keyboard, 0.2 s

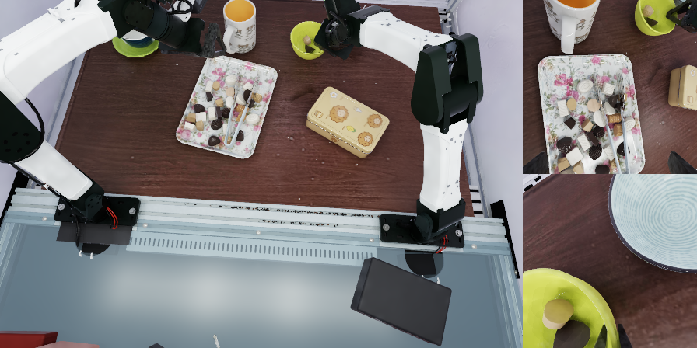R 200 722 659, -4 83 55, 89 29 -36, 8. L -118 570 506, 47 82 33, 86 -34 -37, 94. Camera 780, 1 94 34, 100 -1 0

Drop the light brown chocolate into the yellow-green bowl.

R> r1 x6
